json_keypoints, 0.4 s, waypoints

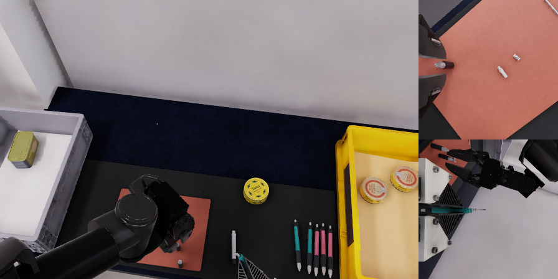R 399 -60 168, 87 49 -3, 47 -81 35, 10. L 458 111 44, 0 0 -100, 78 -62 0, 22. Camera 167 -16 1001, 54 9 -83, 16 -99 0
{"right": {"points": [294.3, -119.2, 171.7, 391.6, -48.0, 163.3, 405.6, -72.2, 173.6]}, "left": {"points": [457.9, 111.1, 163.9, 474.3, 98.4, 43.8, 441.6, 124.5, 43.9]}}

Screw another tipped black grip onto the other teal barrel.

{"right": {"points": [294.5, -119.3, 171.8, 394.1, -52.1, 165.2, 403.6, -68.3, 172.1]}, "left": {"points": [456.8, 112.6, 157.6, 472.5, 100.4, 37.5, 440.3, 126.1, 37.7]}}
